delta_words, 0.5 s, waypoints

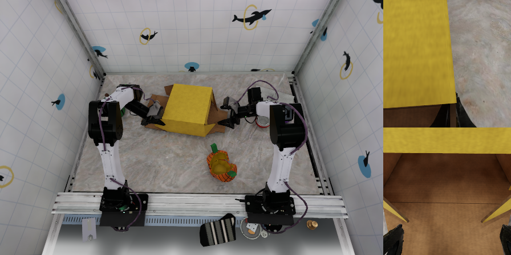R 122 887 582, -87 47 17, 20 1 98, 91. L -167 867 527, 74 64 -21, -27 0 -96, 3. Camera 946, -3 87 50, 100 3 0

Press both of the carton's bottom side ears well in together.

R down 5 tipnear 1 open 1 L right 0 tipaway 0 close 3
